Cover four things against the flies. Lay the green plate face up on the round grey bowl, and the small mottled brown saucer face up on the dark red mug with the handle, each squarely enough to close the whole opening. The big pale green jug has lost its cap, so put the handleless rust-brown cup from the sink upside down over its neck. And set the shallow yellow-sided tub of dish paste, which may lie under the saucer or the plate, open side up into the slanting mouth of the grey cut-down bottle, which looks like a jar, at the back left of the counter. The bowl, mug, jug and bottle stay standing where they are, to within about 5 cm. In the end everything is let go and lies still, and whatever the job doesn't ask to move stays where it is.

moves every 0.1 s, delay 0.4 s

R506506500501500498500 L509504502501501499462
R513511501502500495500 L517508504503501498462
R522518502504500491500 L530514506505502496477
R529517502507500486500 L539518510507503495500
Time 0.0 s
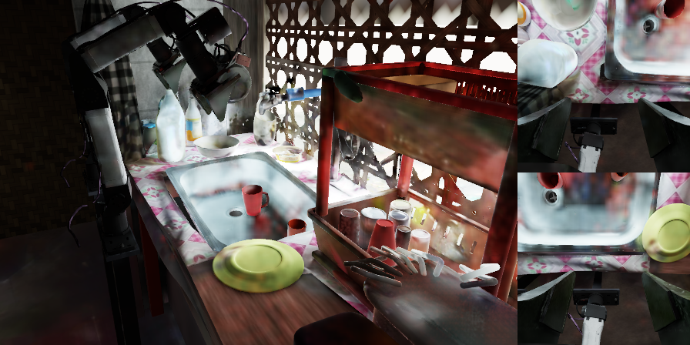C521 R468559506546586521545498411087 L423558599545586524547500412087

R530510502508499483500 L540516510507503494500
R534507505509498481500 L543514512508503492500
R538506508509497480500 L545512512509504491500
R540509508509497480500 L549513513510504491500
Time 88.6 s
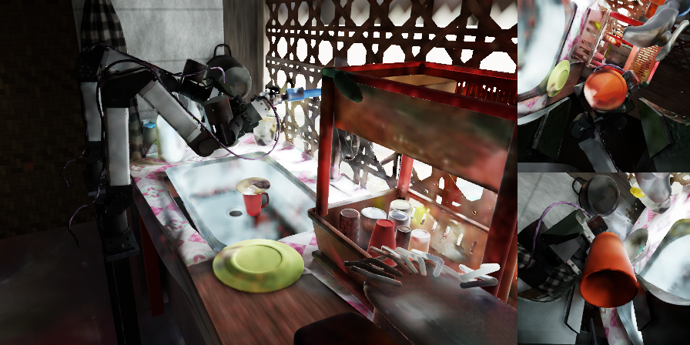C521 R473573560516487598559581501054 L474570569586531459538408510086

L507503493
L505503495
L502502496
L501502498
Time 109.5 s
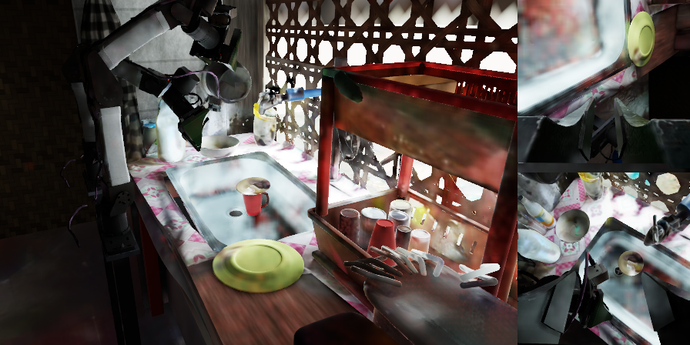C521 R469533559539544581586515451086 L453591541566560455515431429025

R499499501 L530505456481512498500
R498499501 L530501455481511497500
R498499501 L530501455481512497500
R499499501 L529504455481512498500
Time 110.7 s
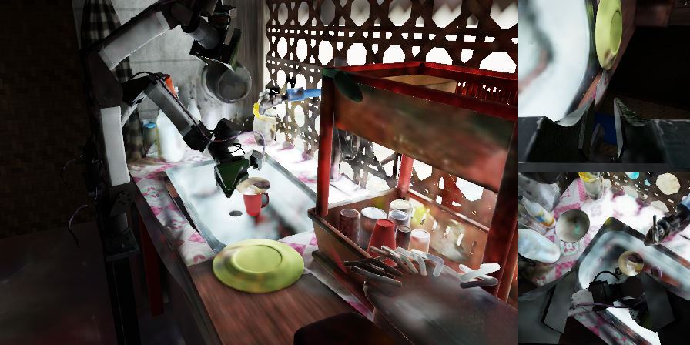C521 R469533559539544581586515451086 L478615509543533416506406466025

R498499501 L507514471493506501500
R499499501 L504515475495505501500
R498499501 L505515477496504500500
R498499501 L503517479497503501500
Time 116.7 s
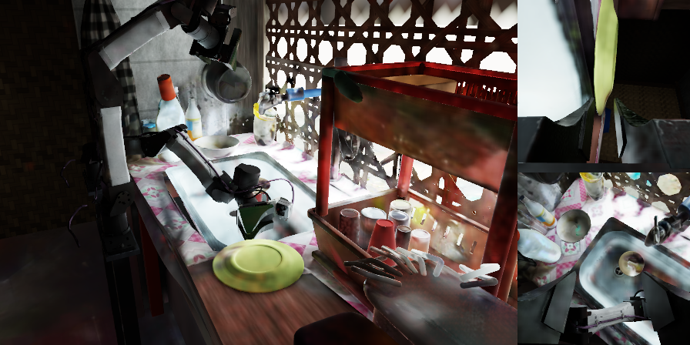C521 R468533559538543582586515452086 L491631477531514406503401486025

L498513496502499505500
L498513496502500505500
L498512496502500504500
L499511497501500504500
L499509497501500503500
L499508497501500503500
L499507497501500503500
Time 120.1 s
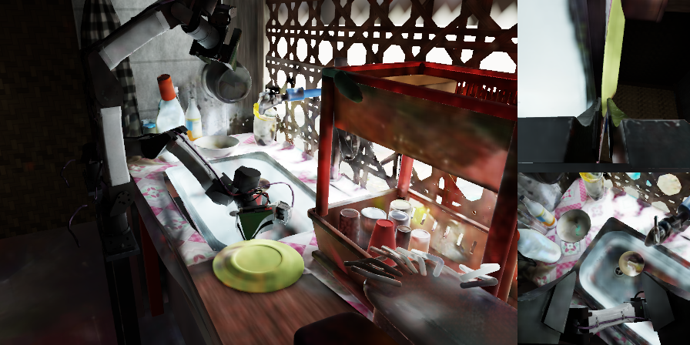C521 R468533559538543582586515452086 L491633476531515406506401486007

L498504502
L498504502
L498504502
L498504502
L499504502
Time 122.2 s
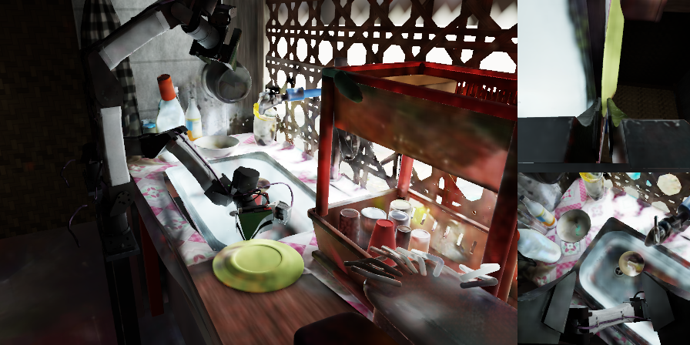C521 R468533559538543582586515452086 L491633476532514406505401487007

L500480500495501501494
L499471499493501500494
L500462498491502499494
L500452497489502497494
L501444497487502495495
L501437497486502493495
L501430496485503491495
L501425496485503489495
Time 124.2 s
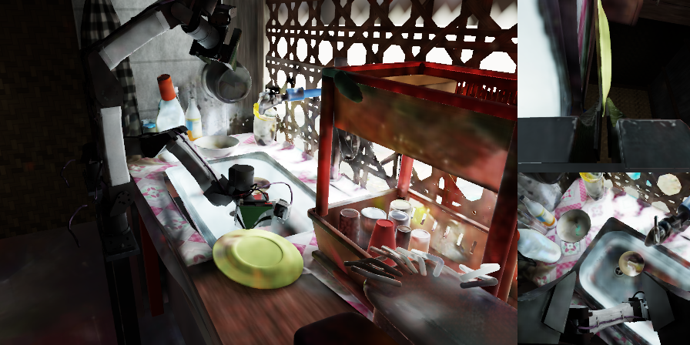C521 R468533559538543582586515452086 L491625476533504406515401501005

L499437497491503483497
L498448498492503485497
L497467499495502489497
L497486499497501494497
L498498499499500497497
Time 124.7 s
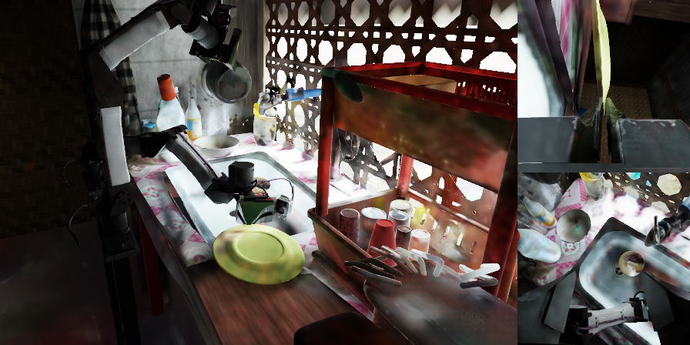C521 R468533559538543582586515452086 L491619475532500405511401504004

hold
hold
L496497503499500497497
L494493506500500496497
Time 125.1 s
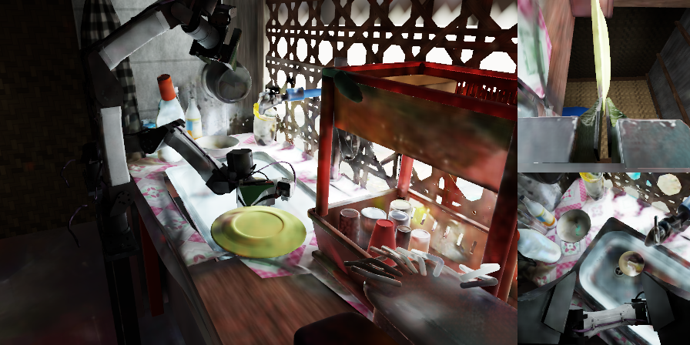C521 R468533559538543582586515452086 L491608475530492405502400509004

L489487512501499496497
L486481518502499495497
L485476523503498490497
L485474526505497487497
L489479531507495483497
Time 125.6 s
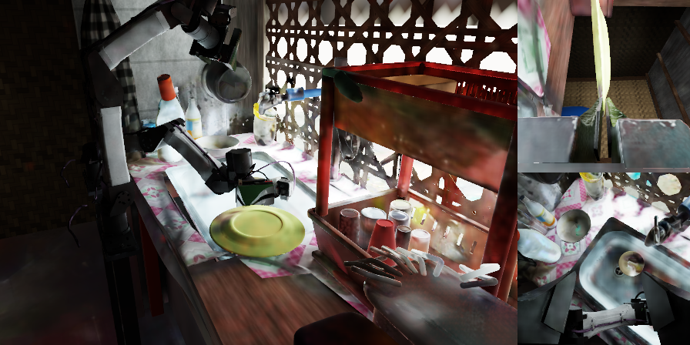C521 R468533559538543582586515452086 L490607475529493405502400508004

L493485534509494481497
L496491536511492478497
L496498535513491477497
L496502533515490477497
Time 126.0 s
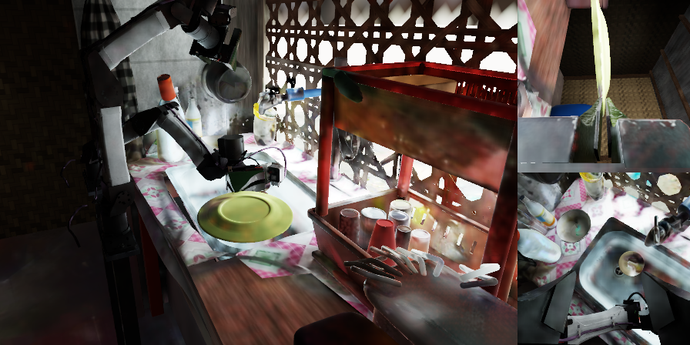C521 R468533559538543582586515452086 L483598479529495404498400505004

L498505531516489477497
L501508530518488478497
L505511529518487479497
L507515529519486480497
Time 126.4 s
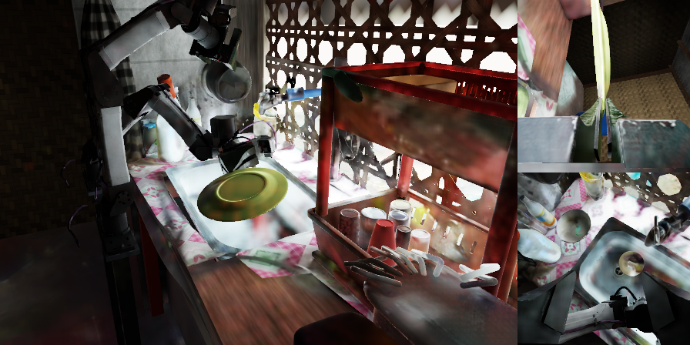C521 R468533559538543582586515452086 L479589488533495406475403496004

L508518528519485481497
L508519528520484481497
L508519528520484481497
L509518529521485481497
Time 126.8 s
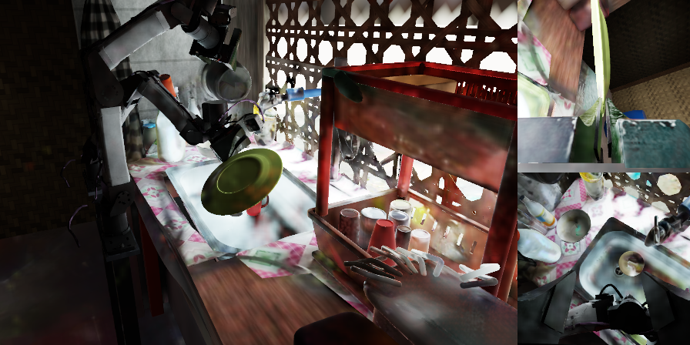C521 R468533559538543582586515452086 L476583494539498408452414482004

L509517529522485481497
L509519529523485482497
L508521529524485483497
L507523528524486484497
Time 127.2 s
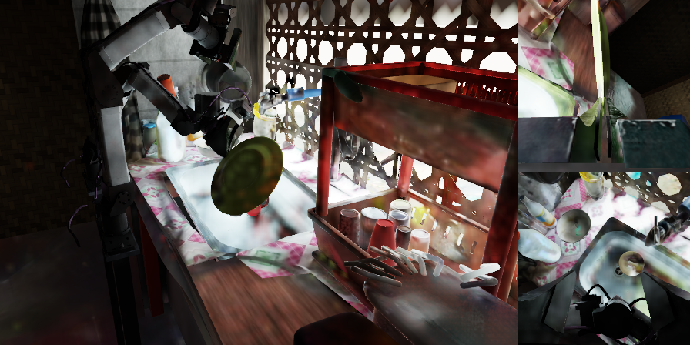C521 R468533559538543582586515452086 L475582500548502413438430464004

L506524527525486484497
L505524526525486484497
L505523526526486484497
L504520524526487484497
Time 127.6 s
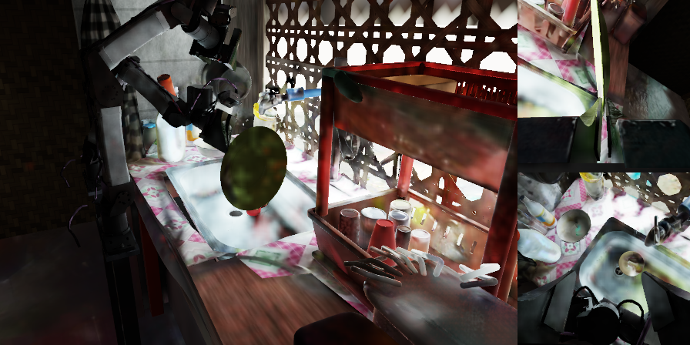C521 R468533559538543582586515452086 L475581505559506419431452446004

L503519523526487484497
L503519524526487484497
L503519525527487485497
L503519525528487486497
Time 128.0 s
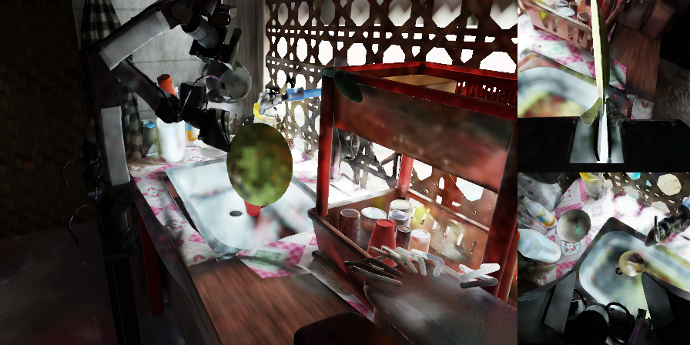C521 R468533559538543582586515452086 L476582511569511428432477431004

L502518526528488486497
L501519527529488488497
L501520528530488489497
L501520527531488490497
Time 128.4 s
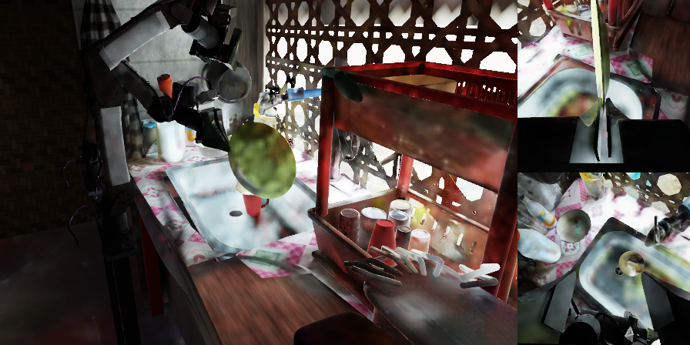C521 R468533559538543582586515452086 L475583516577513438437504422004

L500520528531488490497
L499520528532488490497
L499520529532487491497
L499518529532487490497
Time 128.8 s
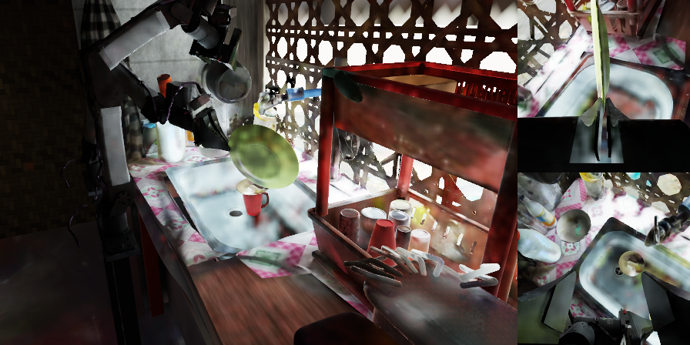C521 R468533559538543582586515452086 L475585520584516448446530421004

L499515529531487490497
L498513531531487490497
L499508532530486490497
L498505535529485491497
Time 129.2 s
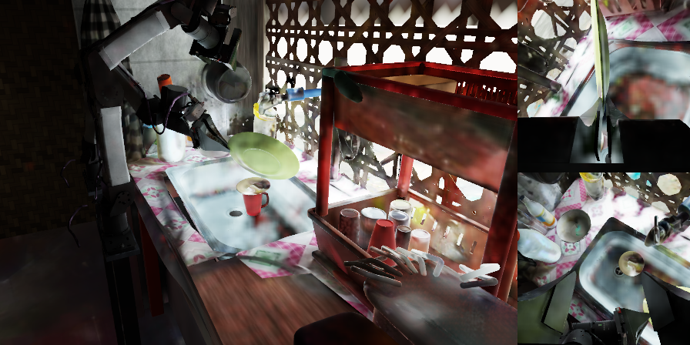C521 R468533559538543582586515452086 L474588525590520460456555429004

L497505537529484493497
L496506539529483495497
L494506540530483497497
L493507540530482498497
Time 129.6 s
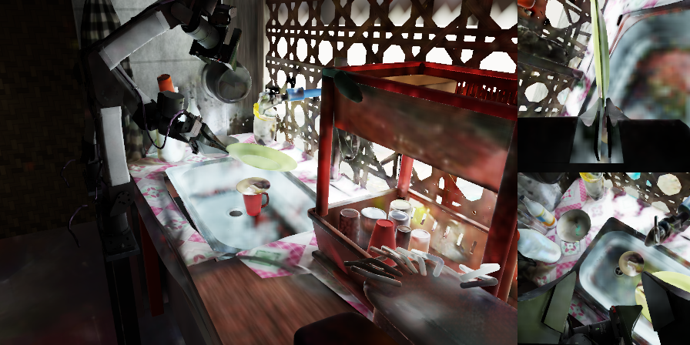C521 R468533559538543582586515452086 L473592531594524474466575444004

L492510541530482499497
L490512543529481500497
L489513544528480501497
L487514549524477503497
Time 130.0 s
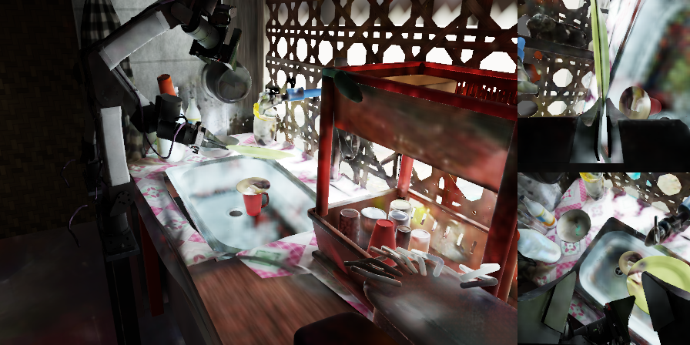C521 R468533559538543582586515452086 L472593539597524490474587458004

L485515553521475504497
L483517557516473505497
L481518561513471506497
L483518555510474506497
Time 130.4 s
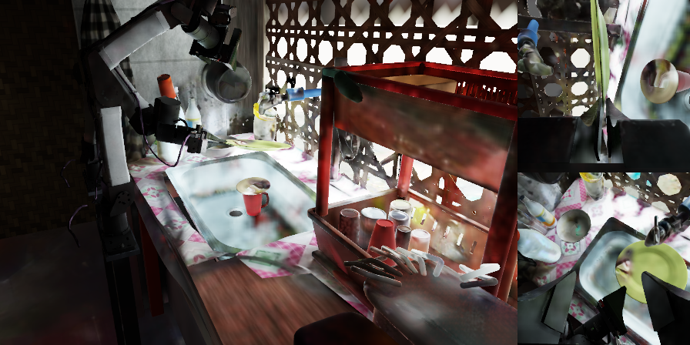C521 R468533559538543582586515452086 L470592550597522511481596478004

L481519555509474507497
L478521555507474508497
L479521549507476508497
L477520552506476508497
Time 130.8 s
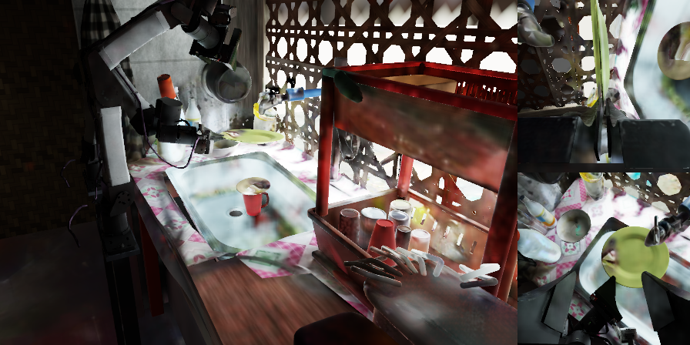C521 R468533559538543582586515452086 L467591562592520533485598484004

L475519553506475508497
L475518552505476508497
L472517554505476508497
L471515553505476508497
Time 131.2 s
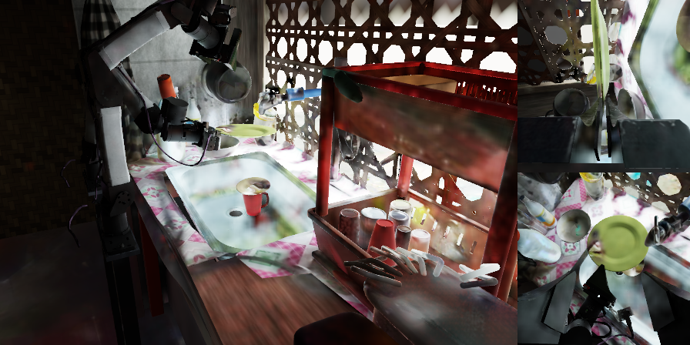C521 R468533559538543582586515452086 L464592574584520550487598483004

L470514554505476508497
L468515554505477508497
L469515551505480507497
L470514545505482507497
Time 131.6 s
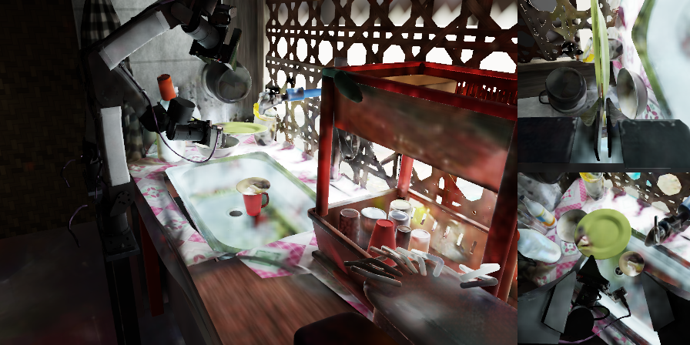C521 R468533559538543582586515452086 L460594587573521565489598481004

L473515533505486508497
L476515527504489507497
L477516523504491507497
L478516524504492507497
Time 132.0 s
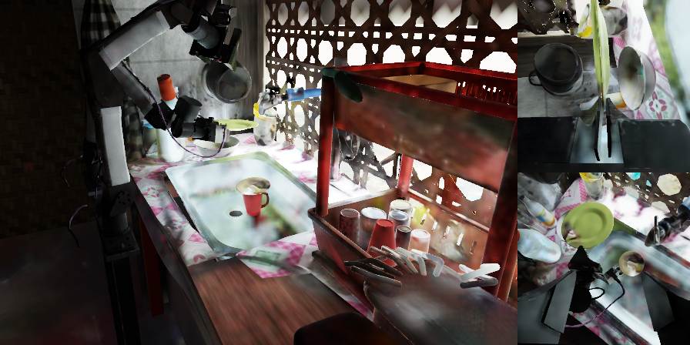C521 R468533559538543582586515452086 L455595601560522577491597479004

L480515522504492506497
L483513519503494505497
L486511515503495505497
L486511514503496506497
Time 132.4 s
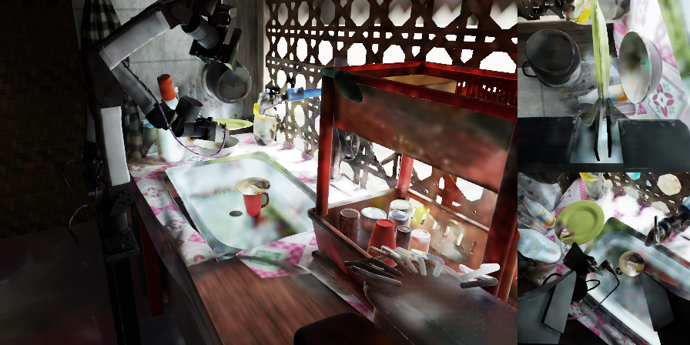C521 R468533559538543582586515452086 L451596608555522581491597479004

L487512514503496506497
L486513515504497506497
L486514514504497507497
L488512512503497507497
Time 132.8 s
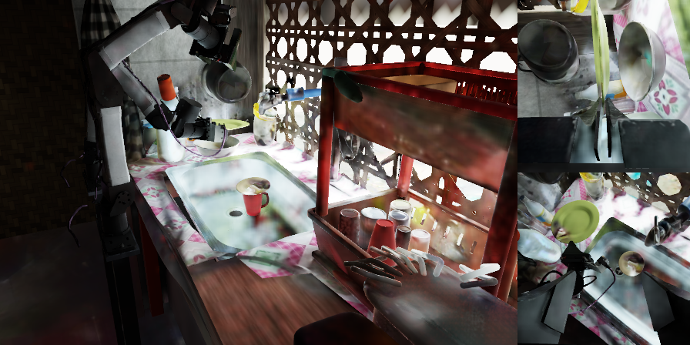C521 R468533559538543582586515452086 L449597612552522582493597479004

L490510509503497506497
L491509508503497506497
L491509507503497506497
L490510507503497506497
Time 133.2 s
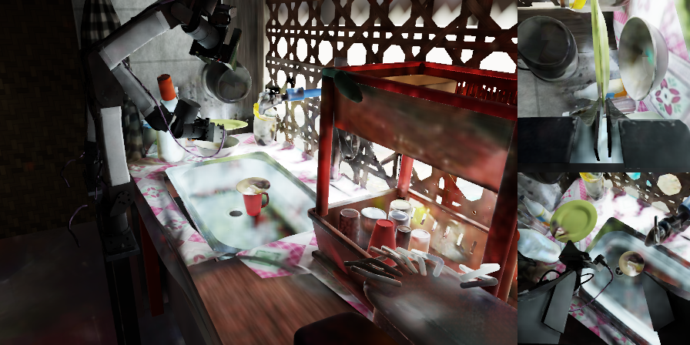C521 R468533559538543582586515452086 L448598614552522583492597479004

L490510507503497506497
L490510507503497506497
L490510507503497506497
L490511507503497506497
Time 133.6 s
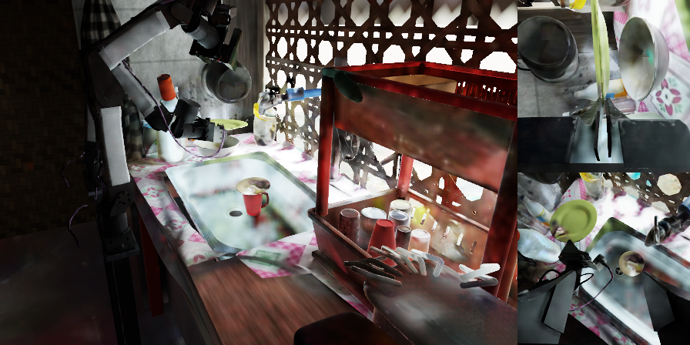C521 R468533559538543582586515452086 L448598614552522583492597479004

L491510507502497506497
L492508506502497505497
L492508506502497505497
L492508505502497505497
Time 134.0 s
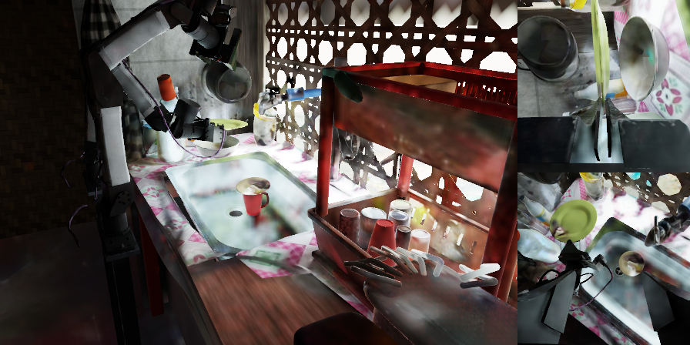C521 R468533559538543582586515452086 L448598614552522583492598479004

L492508505502497505497
L492508505502497505497
L492508505502497505497
L492508506502497505497
L493508505502497505497
L494507504502498504497
L495506503502498504497
L495506503502498504497
L496505502501498503497
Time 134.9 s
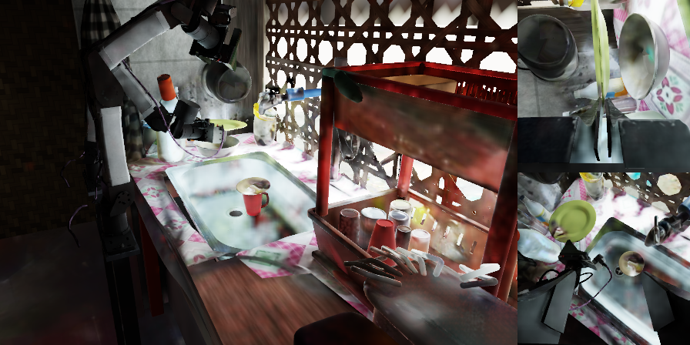C521 R468533559538543582586515452086 L447599615551522583491598480004

L496505502501498503497
L496505503501498503497
L496505502501498503497
L495509505502498503497
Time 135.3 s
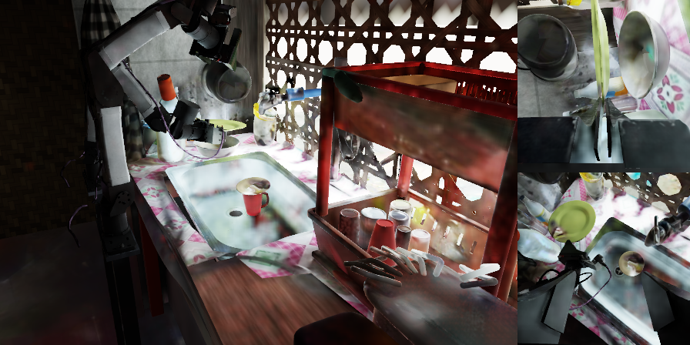C521 R468533559538543582586515452086 L446599615551522583490598480004

L494513508502498503497
L492520514503497503497
L492526518503497503497
L493532519503498503497
L494535518503500503497
L498525511
L500521509
L502519508
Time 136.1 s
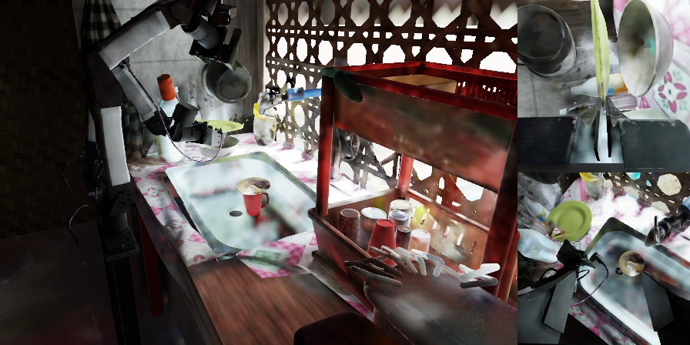C521 R468533559538543582586515452086 L443603620547521586490598482004

L501519507
L500522506
L500521503
L500521503
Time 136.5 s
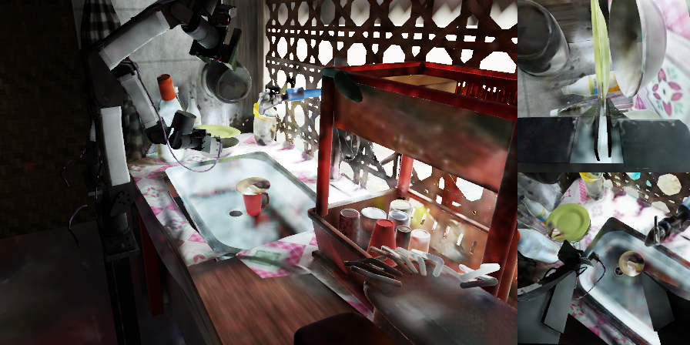C521 R468533559538543582586515452086 L441609624547520586489598484004

L499522502
L500520502
L500520502
L500517501
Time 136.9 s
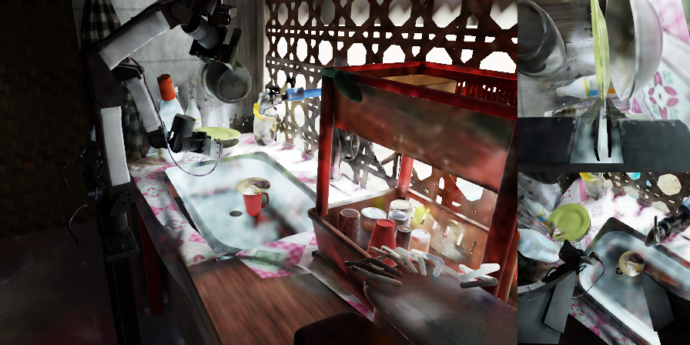C521 R468533559538543582586515452086 L441613626547519586490598484004

L499517501500500503497
L499517501500500503497
L499516501500500503497
L499514501500500503497
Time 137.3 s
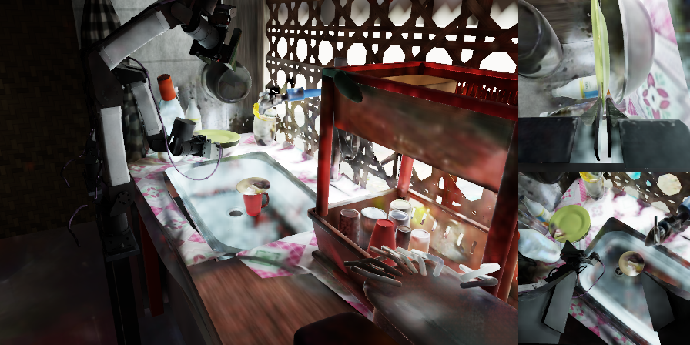C521 R468533559538543582586515452086 L441616626547519586490598484004

L499511501
L499511501
L498511501500500503497
L498511501500500503497
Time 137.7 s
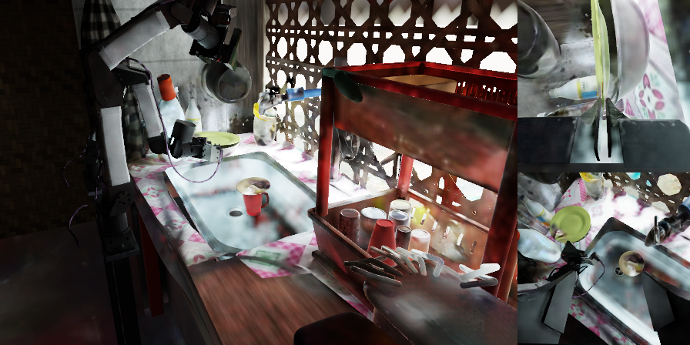C521 R468533559538543582586515452086 L441618626547519586490598484004

L498511501500500503497
L498511501500500503497
L498511501500500503497
L498510500500500503497
L498509500500501503497
L498508500500501504497
L498508500500500504497
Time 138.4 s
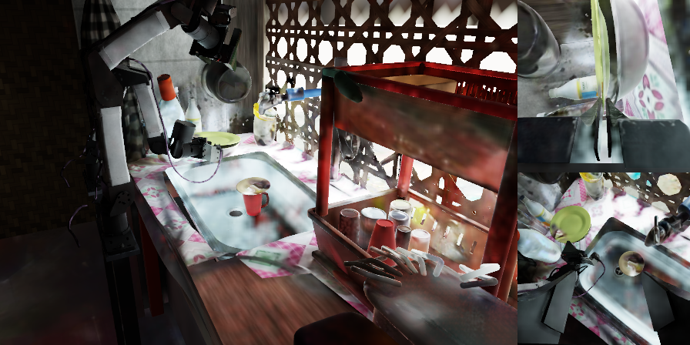C521 R468533559538543582586515452086 L441618627547518586491598484004

L498508500499500503497
L498508500499500503497
L498507499499500503497
L498507499499500503497
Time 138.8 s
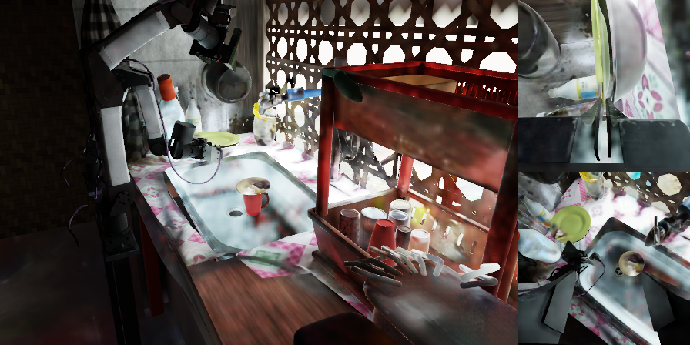C521 R468533559538543582586515452086 L441618627547518586491598485004

L498507500499500503497
L498507500499500503497
L498507499499500503497
L498507499499500503497
L498507500499500503497
L498507500499500503497
L498507499499500503497
L498507500499500503497
L500507499499500503497
L501507498499500503497
L503508497499500503497
L505508496499500503497
L506509496499500503497
L507508495
L506509495
L505509496
L504509496
